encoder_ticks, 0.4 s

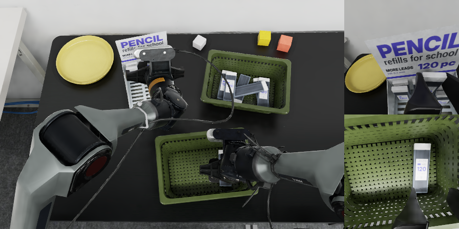R joints 53 103 -39 -22 28 75, 190 -114 72, 17 -3 -99, -6 -100 2, 48. L joints -43 128 -75 -84 -52 55, 477 71 157, 88 21 -42, 14 -97 -18, 31. Camera -3 0 847, 42 2 -91, -2 -100 -4
2654,3222,1609,1794,2361,2901,48,1555,3504,1197,1093,1459,2673,31

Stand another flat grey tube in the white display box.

2653,3324,1628,1654,2252,3044,48,1566,3523,1198,1111,1464,2645,20
